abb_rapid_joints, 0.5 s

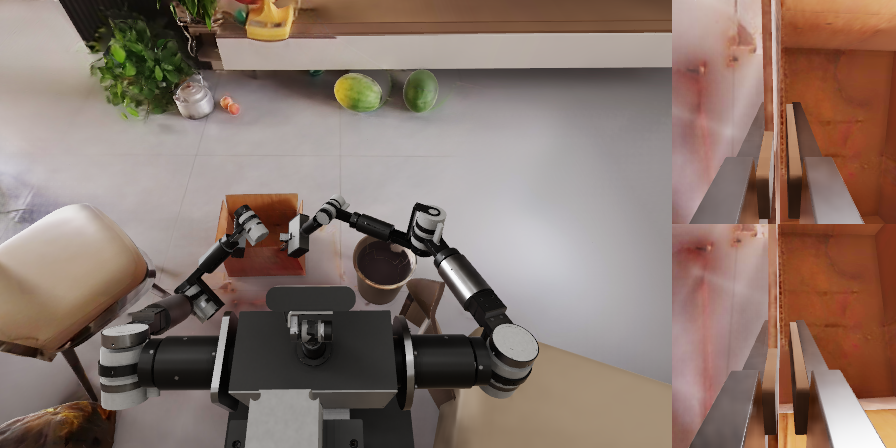R joints -17 107 5 -44 87 53 -38, 510 155 243, 6 56 -82, 100 2 9, 5. L joints -124 -92 138 -102 -12 134 -142, 502 331 245, 7 28 -96, 100 4 8, 5. Camera -200 -38 1491, 55 -1 -84, -1 -100 1
T_ROB_R: MoveAbsJ [-17.5,106.9,5.0,-44.0,86.9,53.3,-37.6], vmax, fine, tool0;
T_ROB_R: g_MoveTo 4.7;
T_ROB_L: MoveAbsJ [-123.7,-91.8,137.7,-101.5,-11.6,134.2,-141.7], vmax, fine, tool0;
T_ROB_L: g_MoveTo 4.6;

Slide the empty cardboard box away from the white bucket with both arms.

T_ROB_R: MoveAbsJ [-17.6,107.0,5.1,-43.7,87.0,53.4,-38.2], vmax, fine, tool0;
T_ROB_R: g_MoveTo 35.6;
T_ROB_L: MoveAbsJ [-123.6,-91.7,137.6,-101.5,-11.5,134.2,-141.8], vmax, fine, tool0;
T_ROB_L: g_MoveTo 35.6;
